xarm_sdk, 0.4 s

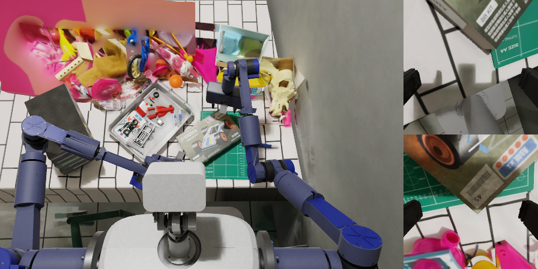R 570 -140 82, -9 1 -100, 22 97 -1, 82. L 322 19 80, 12 -29 -95, -28 -93 25, 82. Camera 78 -44 1317, 29 0 -96, 0 -100 0
right.set_servo_cartesian([569.9, -140.3, 82.5, -179.6, -5.0, 167.0])
right.set_gripper_position(850)
left.set_servo_cartesian([322.3, 18.9, 80.5, 165.2, -11.0, -14.1])
left.set_gripper_position(845)

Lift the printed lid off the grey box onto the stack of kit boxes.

right.set_servo_cartesian([569.9, -140.3, 82.5, -179.6, -5.1, 167.0])
left.set_servo_cartesian([344.4, -23.7, 78.8, 177.7, -11.1, -13.4])
